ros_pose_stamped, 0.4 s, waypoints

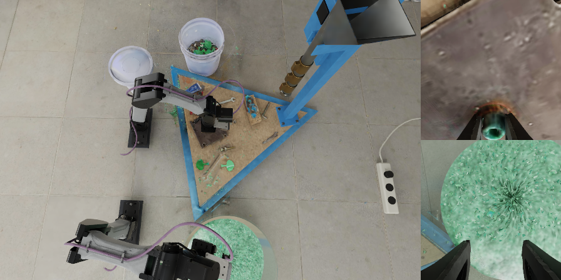R 366 -296 287, 48 -9 -87, -17 -98 0, 39. L 333 230 31, -1 1 -100, 0 -100 -1, 16. Camera 353 -134 1111, -1 27 -96, 100 3 0
right_pose: {position: {x: 0.3655, y: -0.2965, z: 0.2865}, orientation: {x: 0.964, y: -0.084, z: 0.253, w: 0.024}}
right_gripper: {position: 0.0389}
left_pose: {position: {x: 0.3331, y: 0.2299, z: 0.0312}, orientation: {x: -1.000, y: -0.002, z: 0.006, w: 0.004}}
left_gripper: {position: 0.0159}

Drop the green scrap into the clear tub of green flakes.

right_pose: {position: {x: 0.3659, y: -0.2966, z: 0.2855}, orientation: {x: 0.963, y: -0.086, z: 0.254, w: 0.024}}
right_gripper: {position: 0.0399}
left_pose: {position: {x: 0.3336, y: 0.2298, z: 0.0304}, orientation: {x: -1.000, y: -0.002, z: 0.004, w: 0.004}}
left_gripper: {position: 0.0496}
